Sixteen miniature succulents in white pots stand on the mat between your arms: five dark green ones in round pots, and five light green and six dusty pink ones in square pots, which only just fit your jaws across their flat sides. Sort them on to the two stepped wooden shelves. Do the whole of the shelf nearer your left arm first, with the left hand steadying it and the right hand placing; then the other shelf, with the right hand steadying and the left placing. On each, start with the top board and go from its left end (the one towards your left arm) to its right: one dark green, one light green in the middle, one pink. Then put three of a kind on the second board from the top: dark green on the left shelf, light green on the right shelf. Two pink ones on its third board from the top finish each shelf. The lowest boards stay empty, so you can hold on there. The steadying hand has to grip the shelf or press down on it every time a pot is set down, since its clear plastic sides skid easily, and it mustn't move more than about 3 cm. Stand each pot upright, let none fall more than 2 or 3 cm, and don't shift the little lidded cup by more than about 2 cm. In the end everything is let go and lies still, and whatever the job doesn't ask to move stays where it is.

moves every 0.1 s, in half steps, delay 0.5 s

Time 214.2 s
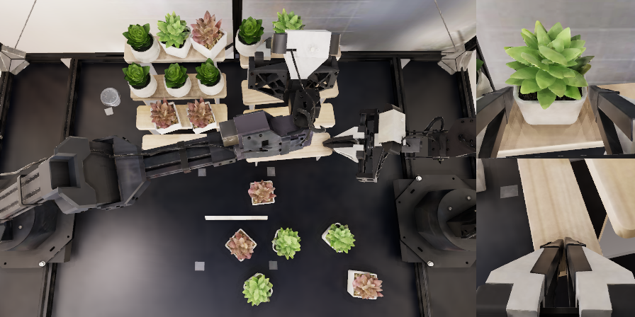C578 R546662297414549512514500599000 L519624340499534594600501500057

R504510496 L505474439464552501500
R504508496 L499488438456566506500
R504508496 L495504438457570510500
R504508496 L487518439463574511500
R504510496 L484524437469576511500
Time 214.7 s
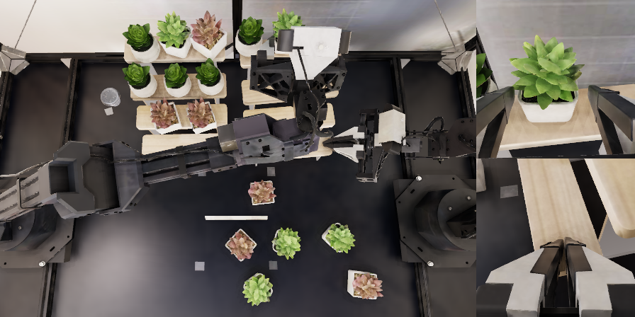C578 R546662297414549512514500599000 L520619333504539592600503494057

R504510496 L480528430475578510500
R504510496 L477532422481578510500
R504510496 L472536414486576505500
R504512496 L468540410488576503500
R504512496 L466542409490572499500
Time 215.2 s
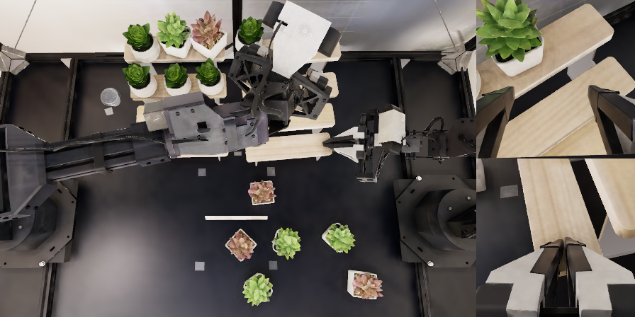C578 R546662297414549512514500599000 L519620320542565563581504442057

R504512496 L464542411490566495500
R504510496 L464542411489560493500
R504510496 L464544409489556491500
R504510496 L462548405489552487500
R504508496 L459552403487550485500
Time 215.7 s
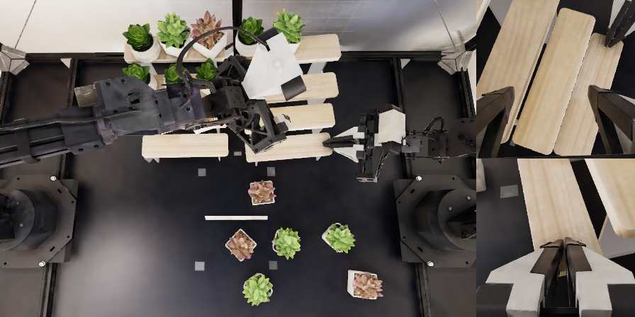C578 R546662297414549512514500599000 L513628303563574523529505405057

R504508496 L457556401482548481500
R504510496 L453558400480548480500
R504510496 L448564392474548474500
R504510496 L446572386469548473500
R504510496 L446576392465542473500
